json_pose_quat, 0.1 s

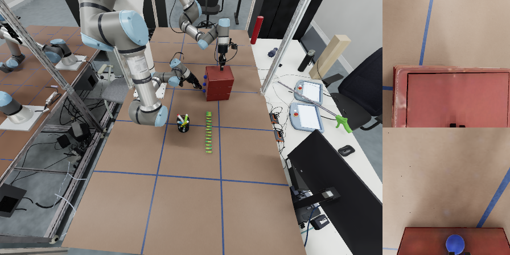R 437 -57 79, 63 10 -77, -15 99 0, 16. L 596 -13 232, 6 -42 -90, 14 -89 43, 8. Camera 431 -1133 1009, -4 58 -82, 100 6 0
{"right": {"position": [0.437, -0.057, 0.079], "rotation": [0.340, -0.070, 0.937, 0.028], "gripper": 0.016}, "left": {"position": [0.596, -0.013, 0.232], "rotation": [0.218, 0.973, 0.076, 0.016], "gripper": 0.008}}

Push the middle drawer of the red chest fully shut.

{"right": {"position": [0.440, -0.058, 0.115]}}
